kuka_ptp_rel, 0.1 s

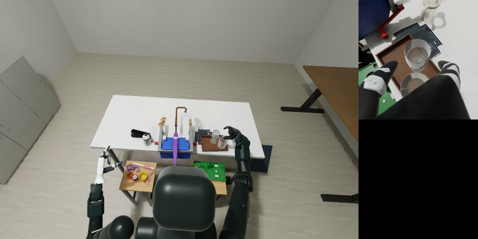R joints -58 -35 6 35 -41 22 43, 648 -270 167, 33 56 -76, 87 -49 1, 60, tips 11 58 190, 27 133 188, 7 87 132, -14 98 127, -34 112 121. L joints 6 34 28 -25 -14 0 -1, 349 386 274, 64 -71 30, 63 71 32, 99, tips 5 68 195, -8 167 190, 15 94 146, 37 102 140, 57 114 132. Camera -41 1 1134, 62 4 -78, 10 -99 2

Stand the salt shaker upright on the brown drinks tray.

R: PTP_REL {A1 0.34, A2 -0.20, A3 0.11, A4 -0.67, A5 -0.28, A6 0.40, A7 0.22}
R: GRIP(65.6)
L: PTP_REL {A1 0.25, A2 -0.21, A3 -0.13, A4 -0.08, A5 0.20, A6 -0.48, A7 -0.11}
L: GRIP(96.8)
